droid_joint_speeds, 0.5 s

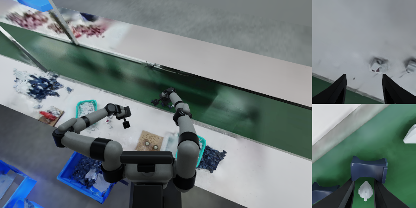R joints -54 -2 -52 -26 -39 -13 -64, 561 -94 9, 0 0 -100, 87 50 0, 23. L joints -59 64 -76 -111 -50 -18 -55, 411 208 101, 25 8 -97, -33 94 -1, 42. Camera -136 -44 1198, 50 2 -86, 0 -100 -2

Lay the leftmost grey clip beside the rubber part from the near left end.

[-0.26, 0.05, -0.61, -0.01, 0.69, 0.03, 0.03, 0.74, 0.00, 0.00, 0.00, 0.00, 0.00, 0.00, 0.00, 0.52]
